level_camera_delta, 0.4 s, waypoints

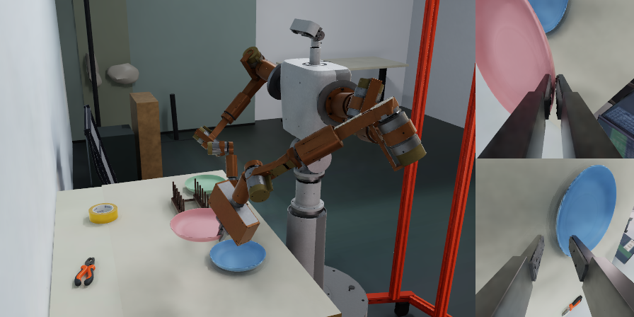R -13 830 1583, 5 87 -50, 6 -50 -86, 26. L -46 673 1211, -30 87 39, 53 49 -69, 3. Camera 906, 0 34 94, 100 0 0

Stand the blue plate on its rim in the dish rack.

R500500501500500500501 L499500500500500499497
